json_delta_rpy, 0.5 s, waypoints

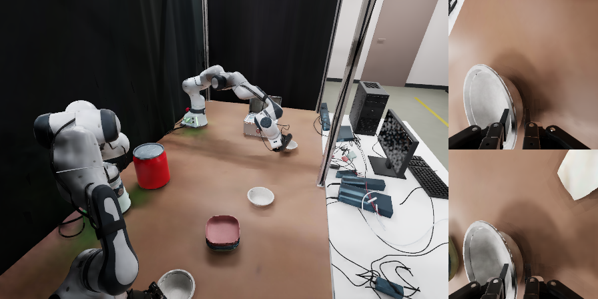R 453 -852 36, 31 56 -77, -37 -68 -64, 23. L 731 293 35, 30 56 -77, -37 -67 -64, 21. Camera 782 -1179 875, -27 82 -51, 95 31 0

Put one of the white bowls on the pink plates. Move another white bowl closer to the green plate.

{"right": {"position": {"x": 0.4, "y": 0.9, "z": -2.5}, "rotation": {"roll": -0.4, "pitch": 0.2, "yaw": 0.4}, "grip": 0.24}, "left": {"position": {"x": 1.2, "y": 0.8, "z": -1.9}, "rotation": {"roll": -0.1, "pitch": 0.0, "yaw": 0.0}, "grip": 0.23}}
